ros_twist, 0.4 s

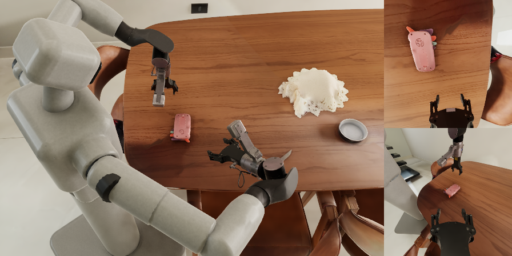R 388 -194 166, -4 88 -47, 100 5 0, 69. L 436 201 83, 10 17 -98, -75 66 4, 70. Camera -85 -644 1162, 37 46 -81, 78 -62 0

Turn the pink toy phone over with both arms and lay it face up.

right_twist: {linear: {x: 0.000, y: 0.000, z: 0.000}, angular: {x: 0.00, y: 0.00, z: 0.00}}
right_gripper: {position: 0.070}
left_twist: {linear: {x: -0.046, y: -0.286, z: -0.062}, angular: {x: 0.01, y: -0.09, z: 0.04}}
left_gripper: {position: 0.070}
